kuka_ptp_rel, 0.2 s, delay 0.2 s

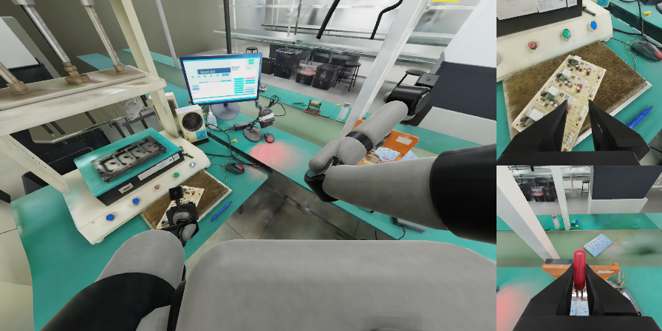R joints -32 -26 52 -109 -54 54 -26, 600 -487 357, 69 -55 -46, -64 -77 -3, 18. L joints 45 17 19 -139 22 42 12, 394 325 46, 74 26 -62, 33 -94 -1, 35. Torso joints 667. Base. Camera 63 59 640, 70 1 -72, 1 -100 0

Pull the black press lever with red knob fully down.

R: PTP_REL {A1 8.48, A2 -1.80, A3 -6.61, A4 -8.19, A5 1.17, A6 0.79, A7 0.25}
R: GRIP(13.0)
L: GRIP(36.2)
